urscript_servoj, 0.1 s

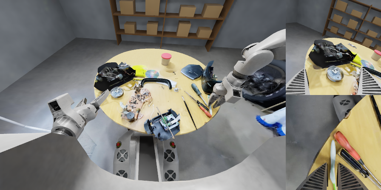R joints 56 -73 -155 -98 -30 45 43, 257 -410 25, 0 1 -100, 29 96 1, 22. L joints 142 -17 -9 -168 -18 32 -10, 213 252 175, 93 -1 -38, 12 -94 33, 119. Base. Head 0 50. Camera -115 23 572, 64 0 -77, 0 -100 0
servoj([0.9767, -1.2710, -2.7003, -1.7076, -0.5228, 0.7904, 0.7503]) # right
rq_move(208) # right
servoj([2.4750, -0.2937, -0.1537, -2.9314, -0.3151, 0.5556, -0.1778]) # left
rq_move(2) # left
set_base([0.000, 0.000, 0.0000])
set_head([0.0000, 0.8740])

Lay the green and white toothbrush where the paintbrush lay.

servoj([0.9669, -1.2648, -2.7004, -1.7044, -0.5262, 0.7838, 0.7413]) # right
rq_move(205) # right
